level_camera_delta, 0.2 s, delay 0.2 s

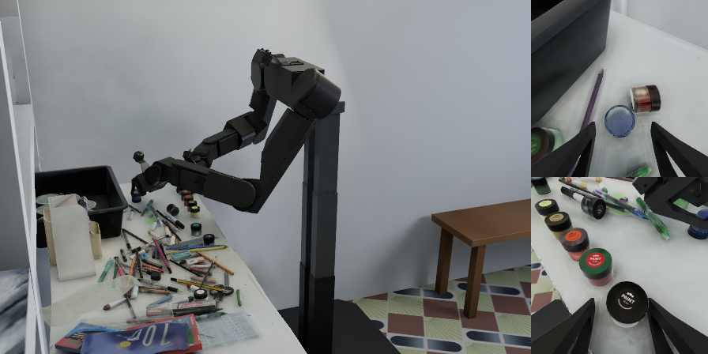R -285 792 2027, -30 50 -81, -94 1 35, 52. L -430 763 1950, -61 66 44, 59 0 81, 55. Base. Camera 806, 0 34 94, 100 0 0

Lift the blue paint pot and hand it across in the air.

R497496500500501501502 L492509503500499500501 B500500500
